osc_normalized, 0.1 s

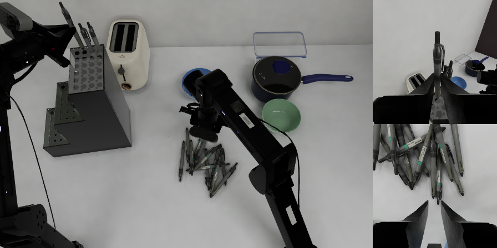R 394 -54 68, -3 2 -100, 37 93 0, 21. L 474 262 421, 75 -61 -23, -63 -78 1, 10. Camera 0 0 902, 44 1 -90, 0 -100 -1

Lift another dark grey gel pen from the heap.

[0.000, 0.000, 0.000, 0.000, 0.000, 0.000, 0.49, 0.003, 0.001, -0.002, 0.000, 0.000, 0.000, 1.00]
